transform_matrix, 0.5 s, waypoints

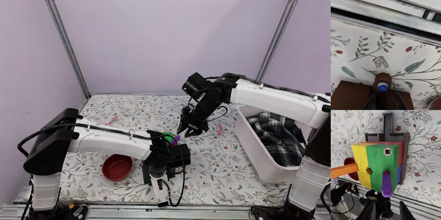R 231 -48 196, 2 46 -89, -8 -88 -46, 33. L 125 50 44, 16 6 -98, -25 97 2, 28. Camera -172 9 649, 77 2 -64, 2 -100 -1
right matrix: 0.996 -0.085 0.022 0.231 -0.086 -0.885 0.458 -0.048 -0.019 -0.458 -0.889 0.196; gripper: 0.033
left matrix: -0.953 -0.255 0.162 0.125 -0.247 0.967 0.064 0.050 -0.173 0.021 -0.985 0.044; gripper: 0.028

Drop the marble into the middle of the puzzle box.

right matrix: 0.996 -0.086 0.022 0.231 -0.086 -0.885 0.457 -0.048 -0.020 -0.457 -0.889 0.196; gripper: 0.034
left matrix: -0.953 -0.253 0.165 0.129 -0.247 0.967 0.054 0.048 -0.174 0.010 -0.985 0.025; gripper: 0.026
